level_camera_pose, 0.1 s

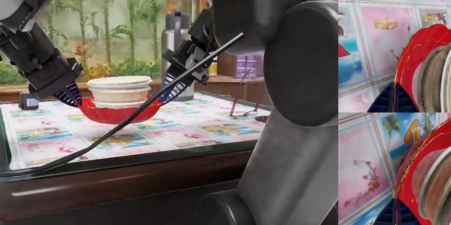R -16 139 925, -56 83 -1, -82 -56 -14, 2. L -212 142 890, 39 72 57, 82 -56 15, 2. Camera 222, 0 18 98, 100 0 0
R496535481444583499418444486002 L447535473539572557582444515002

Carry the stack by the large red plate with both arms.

R506535489444583501418444489000 L457536482541572556582444511000
